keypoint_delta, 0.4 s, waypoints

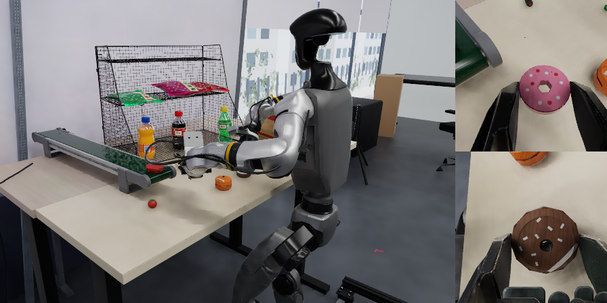R 60 401 1086, -21 68 -70, -66 43 62, 51. L -96 359 903, -20 50 84, 98 1 22, 37. Camera 443, 0 32 95, 100 -1 0

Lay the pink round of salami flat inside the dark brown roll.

R499530535471445485525419423 L578509575495499494567500517
